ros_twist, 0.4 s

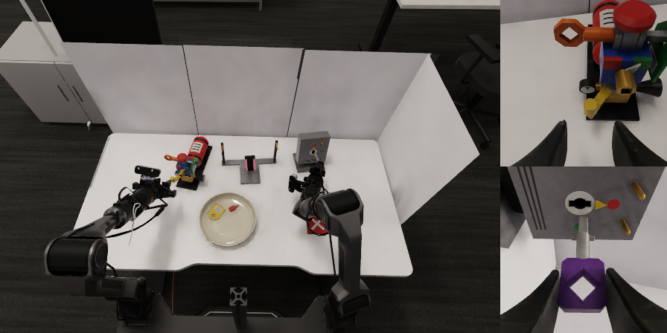R 465 -277 113, 92 -35 -18, 21 4 98, 32. L 358 281 137, 76 -12 -64, -16 -99 0, 31. Camera -153 -35 1028, 55 2 -83, 5 -100 1

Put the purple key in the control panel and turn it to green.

right_twist: {linear: {x: 0.009, y: 0.007, z: -0.008}, angular: {x: -0.02, y: 0.00, z: 0.03}}
right_gripper: {position: 0.021}
left_twist: {linear: {x: 0.000, y: 0.000, z: 0.000}, angular: {x: 0.00, y: 0.00, z: 0.00}}
left_gripper: {position: 0.032}
